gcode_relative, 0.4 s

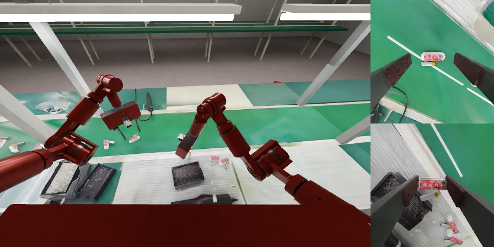R 433 -4 61, 11 19 -97, 86 -50 0, 47. L 545 291 54, -11 -10 -99, -64 77 0, 79. Base. Head 0 48. Camera 111 0 612, 68 -1 -74, 0 -100 1

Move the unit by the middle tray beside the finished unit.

T1 G91 G1 X-0.4 Y-10.2 Z14.5 A0.1 B0.1 C-0.1 S33.4
T2 G91 G1 X0.0 Y0.0 Z0.0 A0.0 B0.0 C0.0 S79.8
